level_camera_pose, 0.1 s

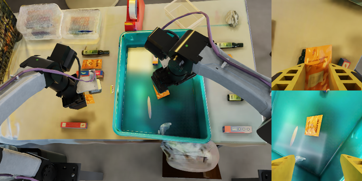R 31 714 298, -12 99 11, 88 6 47, 68. L -278 774 267, 20 98 -4, 27 -10 -96, 30. Camera 846, -11 93 35, 99 12 0
R508679324488599511588506547068 L430694317520598496527490404030

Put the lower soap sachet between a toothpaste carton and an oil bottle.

R503687327495599511594501533068 L427693313530595500505498400028
